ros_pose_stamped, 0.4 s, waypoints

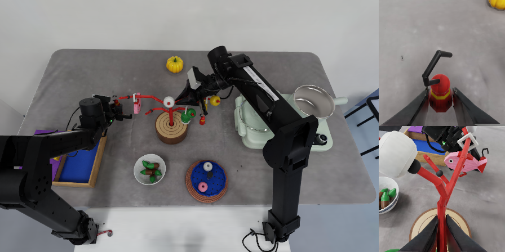R 389 13 203, -16 82 -55, 98 19 0, 8. L 458 265 66, 83 -14 -54, -16 -99 0, 21. Camera 0 6 770, 46 -4 -89, -1 -100 4
right_pose: {position: {x: 0.3893, y: 0.0131, z: 0.2027}, orientation: {x: -0.561, y: -0.679, z: -0.300, w: 0.365}}
right_gripper: {position: 0.0076}
left_pose: {position: {x: 0.4583, y: 0.2650, z: 0.0661}, orientation: {x: 0.873, y: -0.073, z: 0.480, w: 0.038}}
left_gripper: {position: 0.0214}

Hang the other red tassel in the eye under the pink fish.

right_pose: {position: {x: 0.3910, y: 0.0082, z: 0.1861}, orientation: {x: -0.576, y: -0.684, z: -0.281, w: 0.349}}
right_gripper: {position: 0.0000}
left_pose: {position: {x: 0.4220, y: 0.2367, z: 0.0823}, orientation: {x: 0.856, y: -0.211, z: 0.459, w: 0.114}}
left_gripper: {position: 0.0102}
